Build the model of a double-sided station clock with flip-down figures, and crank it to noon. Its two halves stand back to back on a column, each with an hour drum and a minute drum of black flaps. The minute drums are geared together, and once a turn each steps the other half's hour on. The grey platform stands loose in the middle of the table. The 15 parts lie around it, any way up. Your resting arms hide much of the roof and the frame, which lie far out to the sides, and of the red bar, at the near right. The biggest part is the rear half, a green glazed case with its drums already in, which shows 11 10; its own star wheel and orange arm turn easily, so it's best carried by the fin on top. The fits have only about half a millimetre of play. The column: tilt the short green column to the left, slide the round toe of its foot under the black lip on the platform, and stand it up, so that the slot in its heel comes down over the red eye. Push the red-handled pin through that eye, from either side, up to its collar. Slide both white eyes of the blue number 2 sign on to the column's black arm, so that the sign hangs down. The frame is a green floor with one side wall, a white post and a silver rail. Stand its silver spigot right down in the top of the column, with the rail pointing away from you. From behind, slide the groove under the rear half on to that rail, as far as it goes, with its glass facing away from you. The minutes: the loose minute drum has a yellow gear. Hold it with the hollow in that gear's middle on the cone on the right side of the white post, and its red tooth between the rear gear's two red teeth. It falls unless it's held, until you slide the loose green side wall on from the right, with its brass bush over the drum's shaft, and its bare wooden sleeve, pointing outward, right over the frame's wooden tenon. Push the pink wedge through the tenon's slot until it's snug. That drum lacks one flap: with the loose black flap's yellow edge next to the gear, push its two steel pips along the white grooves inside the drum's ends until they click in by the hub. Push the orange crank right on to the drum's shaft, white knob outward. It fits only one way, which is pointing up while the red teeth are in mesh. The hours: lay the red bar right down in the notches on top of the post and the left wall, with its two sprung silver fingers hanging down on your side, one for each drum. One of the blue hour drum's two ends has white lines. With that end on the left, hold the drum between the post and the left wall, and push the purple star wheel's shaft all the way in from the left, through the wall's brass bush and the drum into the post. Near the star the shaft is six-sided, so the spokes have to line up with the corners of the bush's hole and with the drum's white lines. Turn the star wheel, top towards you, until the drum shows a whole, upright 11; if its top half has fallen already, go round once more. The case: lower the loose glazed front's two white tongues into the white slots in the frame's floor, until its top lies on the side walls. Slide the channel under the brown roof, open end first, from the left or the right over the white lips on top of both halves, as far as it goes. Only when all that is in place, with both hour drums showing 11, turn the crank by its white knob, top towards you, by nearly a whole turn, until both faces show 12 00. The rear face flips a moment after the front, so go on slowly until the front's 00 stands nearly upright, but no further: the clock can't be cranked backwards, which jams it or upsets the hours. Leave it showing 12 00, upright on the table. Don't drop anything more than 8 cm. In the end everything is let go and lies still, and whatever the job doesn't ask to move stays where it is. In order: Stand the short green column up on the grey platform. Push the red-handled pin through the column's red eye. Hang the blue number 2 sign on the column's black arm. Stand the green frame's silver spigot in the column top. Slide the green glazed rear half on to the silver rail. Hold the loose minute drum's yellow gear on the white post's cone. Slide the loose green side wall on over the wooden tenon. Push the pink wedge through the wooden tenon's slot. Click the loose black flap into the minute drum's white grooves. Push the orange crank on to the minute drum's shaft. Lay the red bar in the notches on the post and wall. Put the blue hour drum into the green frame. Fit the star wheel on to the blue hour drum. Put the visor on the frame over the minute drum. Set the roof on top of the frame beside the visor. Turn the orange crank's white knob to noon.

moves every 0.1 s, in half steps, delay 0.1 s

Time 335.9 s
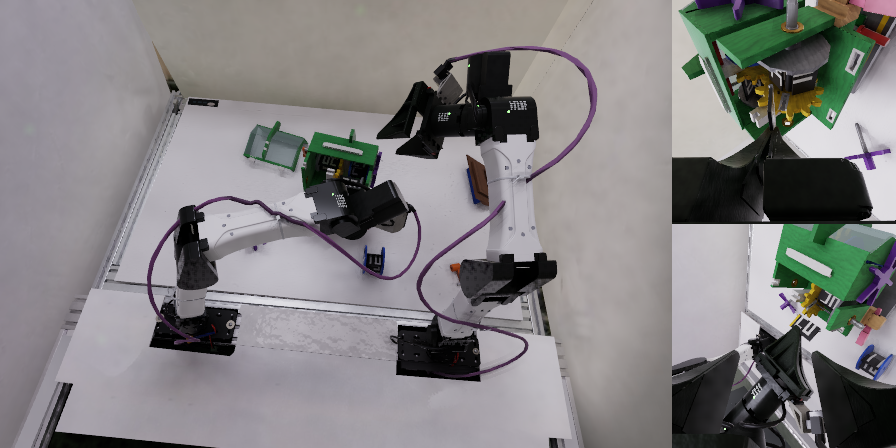C562 R531638373430555545565575510070 L511672365515566574484575436002

R497500508502494505500 L493512495460500516499
R501502509 L492514493466500513499
R502504507 L486520484473502511499
R502506505 L484520479479502512499
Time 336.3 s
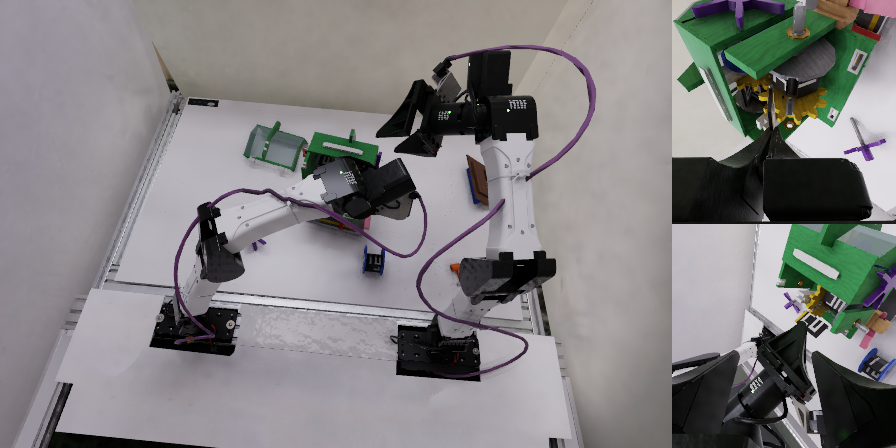C562 R530637374427552544563577513070 L512671368512574566482567428002

R502504501 L488514479483502507499
L493510483488502504499
L497510484489502500499
L498510487489502500499
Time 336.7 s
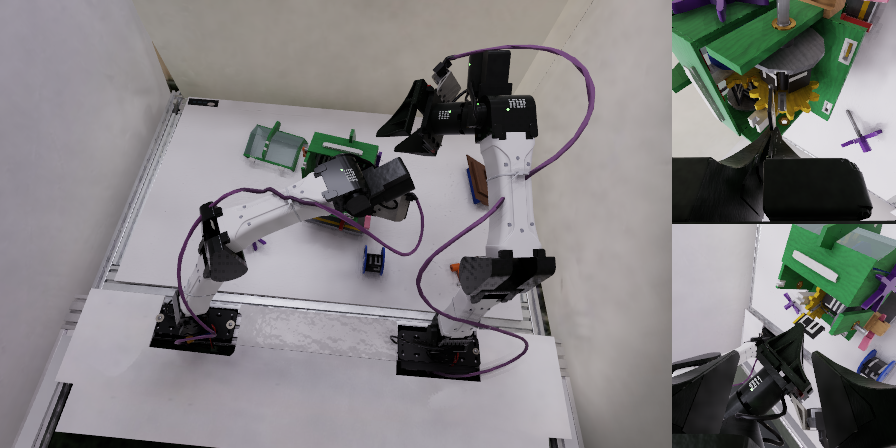C562 R530638374427552544562577513070 L510672367510577563479563425002

L498508489491500501499
L499506491494500500499
L501502496
hold
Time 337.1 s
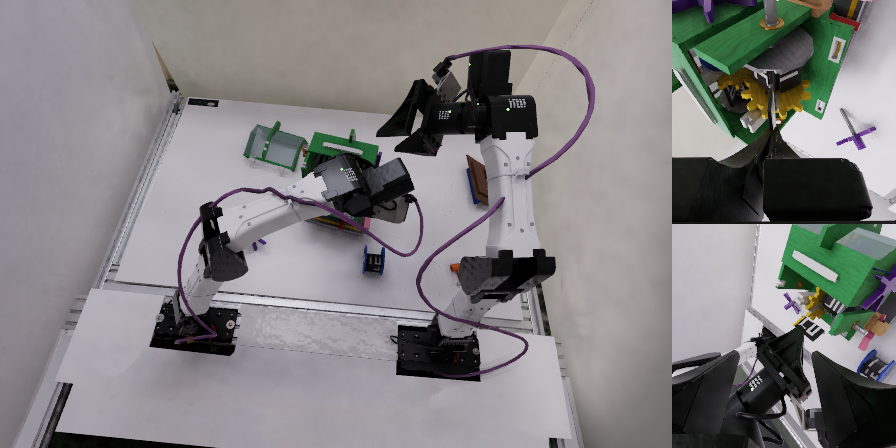C562 R530638374427552544562577513070 L510673365509580559479560423002

hold
hold
hold
hold
